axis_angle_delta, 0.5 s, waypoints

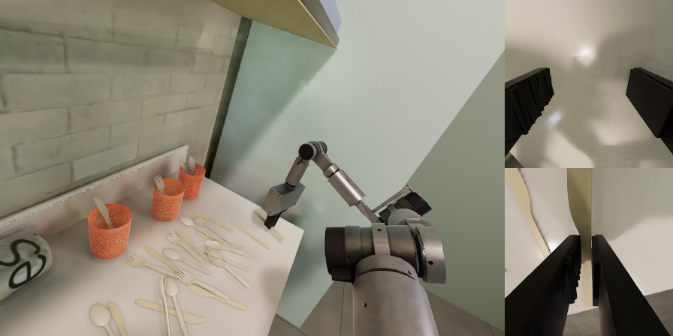R 503 -666 47, 4 1 -100, -5 -100 -1, 10. L 409 448 41, -27 3 -96, 96 -5 -27, 72. Base. Head -50 36. Camera 238 -31 575, 49 -75 -46, -70 -64 30

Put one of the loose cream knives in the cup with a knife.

right position: 7.5 16.6 5.9; rotation: 0.20 -0.84 0.50 23.6; gripper: 0.7
left position: 0.0 0.0 0.0; rotation: -0.67 0.14 -0.73 0.1; gripper: 7.2
base: 0.0 0.0 0.0
